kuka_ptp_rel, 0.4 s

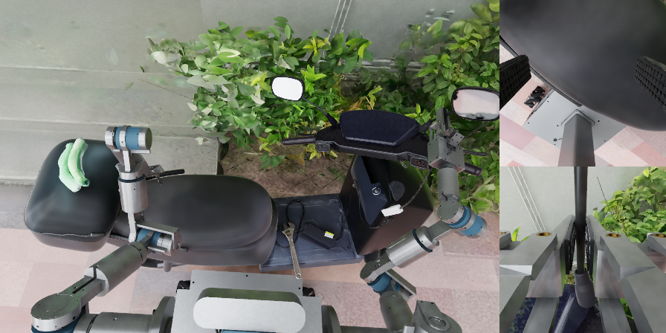R joints 133 -82 -55 -109 15 72 -10, 656 -574 1192, 96 -24 -13, -27 -93 -26, 8. L joints -131 -107 92 -100 18 141 -40, 460 369 915, 1 0 -100, 66 -75 0, 92. Camera 18 3 1984, 47 1 -89, 5 -100 2

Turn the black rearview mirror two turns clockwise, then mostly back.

R: PTP_REL {A1 0.60, A2 0.10, A3 -0.08, A4 0.21, A5 -0.67, A6 0.65, A7 0.28}
R: GRIP(2.4)
